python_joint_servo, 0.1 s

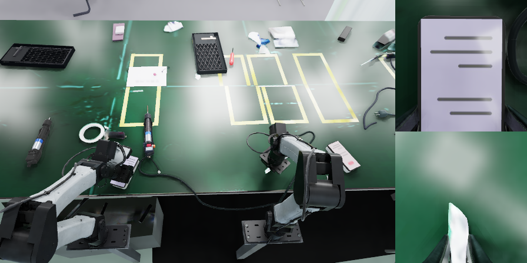R joints -6 87 43 -39 7 46, 252 -359 14, 11 -13 -99, -79 -61 0, 15. L joints -11 67 28 -27 3 6, 238 253 32, 39 -14 -91, -32 -95 1, 66. Camera -170 -12 903, 57 -4 -82, -4 -100 2
right.servo_j([-0.111, 1.526, 0.756, -0.676, 0.124, 0.797])
right.gripper.move(0.015)
left.servo_j([-0.199, 1.176, 0.490, -0.464, 0.056, 0.112])
left.gripper.move(0.066)

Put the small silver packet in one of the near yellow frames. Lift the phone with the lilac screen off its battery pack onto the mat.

right.servo_j([-0.109, 1.531, 0.753, -0.677, 0.124, 0.799])
right.gripper.move(0.010)
left.gripper.move(0.055)
